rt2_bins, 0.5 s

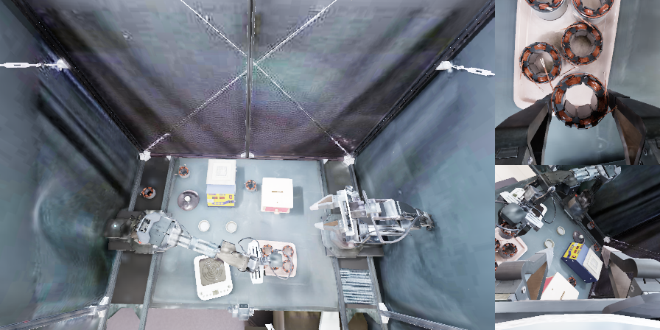R -5 -227 422, 1 89 -45, 64 34 68, 64. L -131 -68 88, 3 -37 -93, -99 -11 2, 58. Camera -178 5 1151, 44 0 -90, 2 -100 1

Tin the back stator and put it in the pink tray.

0 128 128 128 128 128 128 0 128 127 127 128 128 127 84
